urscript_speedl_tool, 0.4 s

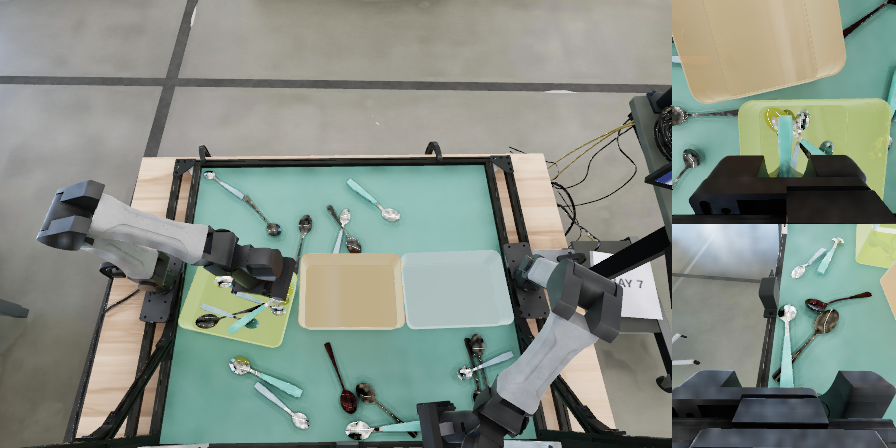R 193 1004 -37, -67 74 -6, -8 1 100, 46. L -215 958 274, 24 97 -5, -22 1 -98, 11. Camera 1019, -1 91 42, 100 1 0

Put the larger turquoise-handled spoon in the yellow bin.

speedl(in_tool([0.000, 0.000, 0.000, 0.00, 0.00, 0.00]), a=5) # right
rq_move(100) # right
speedl(in_tool([0.000, 0.000, 0.001, 0.00, 0.00, 0.01]), a=5) # left
rq_move(255) # left
